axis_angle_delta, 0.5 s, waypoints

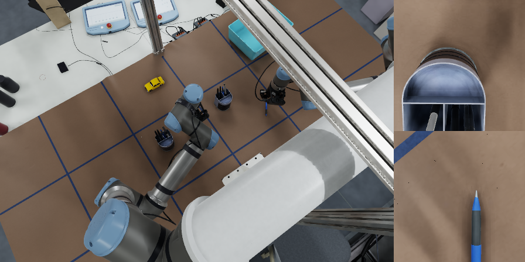R 333 -345 50, -1 0 -100, 65 76 -1, 32. L 486 100 183, 21 2 -98, 2 100 2, 7. Camera 61 329 1361, 25 -17 -95, -56 -83 0

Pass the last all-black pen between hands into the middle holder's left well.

right position: -0.8 0.8 -3.1; rotation: 0.42 -0.83 0.36 0.2; gripper: 3.2
left position: -0.6 0.2 -3.7; rotation: 0.92 0.37 0.14 0.2; gripper: 0.0
